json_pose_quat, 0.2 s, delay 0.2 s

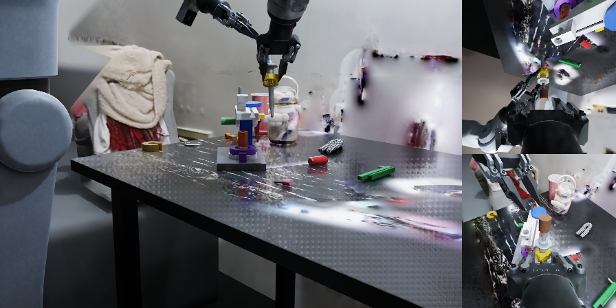R 519 -165 223, 33 56 -76, 86 -51 0, 33. L 526 -100 313, 8 -86 -50, 94 23 -25, 36. Camera -278 -1018 304, 61 76 -22, 78 -62 0
{"right": {"position": [0.519, -0.165, 0.223], "rotation": [0.171, -0.814, -0.467, -0.300], "gripper": 0.033}, "left": {"position": [0.526, -0.100, 0.313], "rotation": [0.317, 0.487, 0.716, -0.388], "gripper": 0.036}}

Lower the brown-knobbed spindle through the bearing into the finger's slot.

{"right": {"rotation": [0.171, -0.813, -0.468, -0.300], "gripper": 0.000}, "left": {"position": [0.533, -0.123, 0.303], "rotation": [0.313, 0.493, 0.711, -0.391], "gripper": 0.037}}
